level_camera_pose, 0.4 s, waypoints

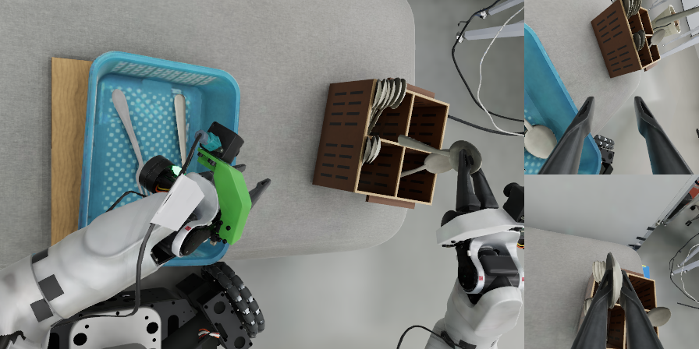R 504 394 -10, 19 38 90, 95 -32 -7, 7. L 264 515 -29, 85 44 30, 53 -71 -47, 35. Camera 716, 48 88 -5, 88 -48 0
R626598248519538590595468493007 L566629243585544530553429453035

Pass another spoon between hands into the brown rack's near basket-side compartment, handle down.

R638598244541559569591473469000 L558653246536583544593470480035
